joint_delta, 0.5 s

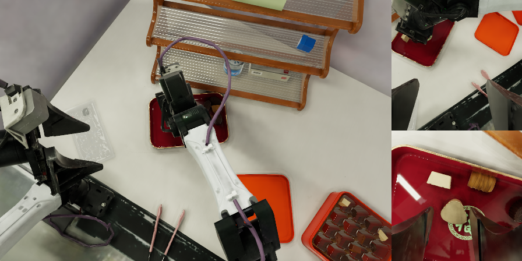R joints 56 144 123 -34 1 2, 350 177 35, 36 46 -81, 78 -62 -1, 45. L joints -2 35 69 -68 35 5, 135 213 319, 70 -56 -44, -50 -83 24, 86. Camera 150 -2 761, 23 14 -96, 51 -86 0

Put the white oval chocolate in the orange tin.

R498504496504501502501
